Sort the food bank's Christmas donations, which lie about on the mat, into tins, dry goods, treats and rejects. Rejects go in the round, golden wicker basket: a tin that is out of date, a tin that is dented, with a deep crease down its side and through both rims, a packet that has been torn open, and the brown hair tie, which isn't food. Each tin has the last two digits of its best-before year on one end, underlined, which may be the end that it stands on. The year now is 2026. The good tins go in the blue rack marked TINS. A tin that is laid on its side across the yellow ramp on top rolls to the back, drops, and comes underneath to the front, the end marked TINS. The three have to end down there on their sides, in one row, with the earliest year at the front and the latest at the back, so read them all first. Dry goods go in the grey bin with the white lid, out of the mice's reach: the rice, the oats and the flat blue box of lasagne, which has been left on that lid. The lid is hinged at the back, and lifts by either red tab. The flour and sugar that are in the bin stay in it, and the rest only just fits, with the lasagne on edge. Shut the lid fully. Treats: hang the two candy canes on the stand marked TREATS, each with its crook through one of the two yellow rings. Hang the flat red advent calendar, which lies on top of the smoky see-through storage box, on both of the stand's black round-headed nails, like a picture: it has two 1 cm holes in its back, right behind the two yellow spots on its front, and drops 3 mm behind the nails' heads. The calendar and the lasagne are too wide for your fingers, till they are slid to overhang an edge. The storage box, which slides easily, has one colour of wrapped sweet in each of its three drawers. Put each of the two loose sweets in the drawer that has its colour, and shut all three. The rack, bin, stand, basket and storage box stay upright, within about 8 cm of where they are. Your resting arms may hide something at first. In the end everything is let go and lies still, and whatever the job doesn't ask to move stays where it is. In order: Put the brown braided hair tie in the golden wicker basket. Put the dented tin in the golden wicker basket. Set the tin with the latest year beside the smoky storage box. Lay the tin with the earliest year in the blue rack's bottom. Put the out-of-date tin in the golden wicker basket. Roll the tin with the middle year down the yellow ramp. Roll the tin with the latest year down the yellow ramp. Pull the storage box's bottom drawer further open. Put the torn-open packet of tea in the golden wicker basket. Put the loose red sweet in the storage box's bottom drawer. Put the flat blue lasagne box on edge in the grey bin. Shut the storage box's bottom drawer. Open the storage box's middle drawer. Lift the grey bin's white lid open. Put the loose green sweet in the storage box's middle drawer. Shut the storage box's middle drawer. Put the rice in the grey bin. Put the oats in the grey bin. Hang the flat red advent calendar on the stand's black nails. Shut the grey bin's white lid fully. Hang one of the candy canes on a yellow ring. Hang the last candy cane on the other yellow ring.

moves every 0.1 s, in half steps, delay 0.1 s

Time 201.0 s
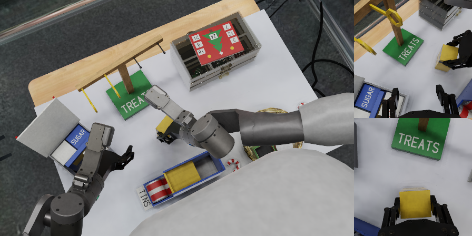C575 R494733308461587530561500579052e596648292 L464713291523570567595500468068e425646173

L513500504499518502500
L523502501500522500500
L520502502500522500500
L510502501500512500500
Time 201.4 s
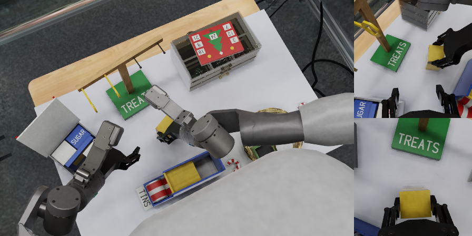C575 R494733308461587530561500579052e596648292 L469713292533570563588500453068e421644177

L510500503500510500500
L513502500500514500500
L514500502500514500500
L512502502500514500500
